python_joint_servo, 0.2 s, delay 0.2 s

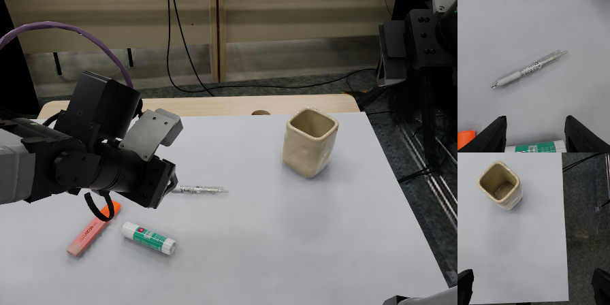R joints -14 73 89 -79 -5 -11, 268 -279 310, 46 -1 -89, -3 -100 0, 90. L joints -29 69 37 -18 2 3, 276 70 128, 54 -34 -77, -54 -84 -1, 42. Camera -126 -25 578, 71 -3 -70, -4 -100 0
right.servo_j([-0.241, 1.278, 1.557, -1.381, -0.094, -0.189])
right.gripper.move(0.090)
left.servo_j([-0.505, 1.198, 0.639, -0.317, 0.039, 0.057])
left.gripper.move(0.042)

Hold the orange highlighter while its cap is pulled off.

left.servo_j([-0.293, 1.000, 0.433, -0.283, 0.179, 0.199])
left.gripper.move(0.046)
